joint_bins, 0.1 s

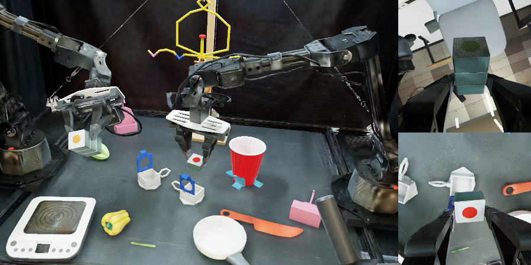R joints 6 22 -10 -6 79 118, -33 -13 125, 11 -4 -99, -34 -94 0, 36. L joints 9 -19 45 -65 77 -46, -158 215 232, -87 -15 -47, -1 -95 32, 36. Camera -808 -98 618, 88 9 -47, 12 -99 4

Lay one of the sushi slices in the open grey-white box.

126 129 130 131 124 129 0 128 128 128 128 128 128 0
